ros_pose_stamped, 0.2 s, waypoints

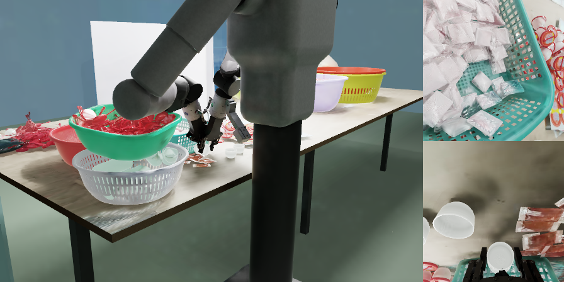R 306 -65 29, 42 -6 -91, 13 99 0, 40. L 328 -67 51, 23 -56 -80, -27 -82 50, 0. Camera -521 867 384, 63 -73 -26, -76 -65 0
right_pose: {position: {x: 0.3063, y: -0.0650, z: 0.0291}, orientation: {x: 0.065, y: 0.974, z: -0.014, w: 0.216}}
right_gripper: {position: 0.0404}
left_pose: {position: {x: 0.3279, y: -0.0665, z: 0.0507}, orientation: {x: 0.942, y: -0.100, z: 0.153, w: 0.281}}
left_gripper: {position: 0.0000}

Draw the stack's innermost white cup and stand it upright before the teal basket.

right_pose: {position: {x: 0.2976, y: -0.0639, z: 0.0292}, orientation: {x: 0.066, y: 0.974, z: -0.014, w: 0.216}}
right_gripper: {position: 0.0381}
left_pose: {position: {x: 0.3280, y: -0.0664, z: 0.0510}, orientation: {x: 0.942, y: -0.101, z: 0.153, w: 0.280}}
